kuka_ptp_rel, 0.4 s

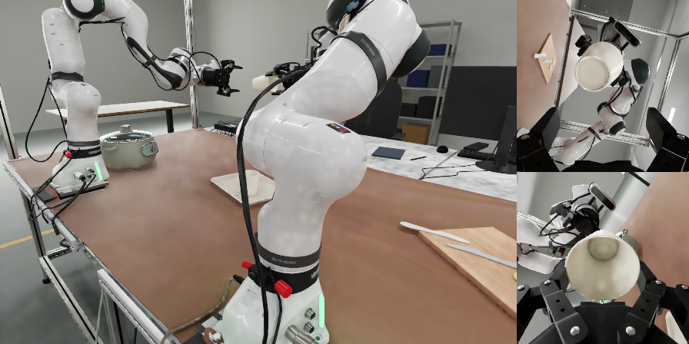R joints -15 45 60 -89 58 129 -50, 560 30 404, -22 97 -11, 49 1 -87, 78. L joints 4 -2 -21 -133 -107 111 30, 515 157 418, 19 -98 -3, 22 2 97, 88. Camera -379 -819 469, 68 66 -33, 70 -72 0

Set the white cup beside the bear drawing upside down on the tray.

R: PTP_REL {A1 -0.89, A2 1.30, A3 1.12, A4 0.44, A5 1.54, A6 -0.93, A7 -1.73}
R: GRIP(38.0)
L: PTP_REL {A1 -0.21, A2 0.27, A3 -0.15, A4 0.28, A5 -0.50, A6 -0.08, A7 -0.25}
L: GRIP(88.0)
